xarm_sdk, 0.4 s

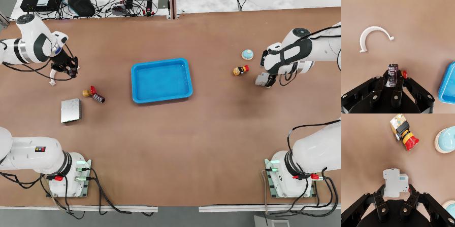R 466 -516 21, -1 0 -100, 94 -33 -1, 77. L 477 547 140, 0 -1 -100, 31 -95 1, 33. Camera -144 -28 1029, 38 5 -92, 0 -100 -6
right.set_servo_cartesian([466.5, -515.9, 20.8, -179.4, 0.1, 70.7])
right.set_gripper_position(748)
left.set_servo_cartesian([477.2, 547.0, 139.9, 179.7, 0.0, 18.0])
left.set_gripper_position(318)

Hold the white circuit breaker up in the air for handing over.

right.set_servo_cartesian([466.4, -516.3, 40.2, -179.9, 0.2, 70.2])
right.set_gripper_position(357)
left.set_servo_cartesian([478.3, 490.1, 143.5, 179.7, 0.1, 20.5])
left.set_gripper_position(1)
